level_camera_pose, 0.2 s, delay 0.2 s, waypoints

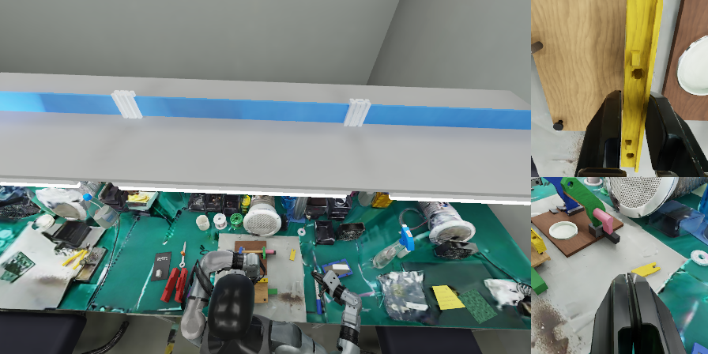R 219 928 262, -66 36 66, 69 -5 72, 0. L -33 1026 260, -1 100 1, -2 -1 100, 15. Camera 1090, 2 76 64, 100 -2 0
R555732315434536566569495572000 L492757315499600501498499600015

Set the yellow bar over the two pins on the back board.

R555734314433537564569501572000 L491757315499600503497497600000
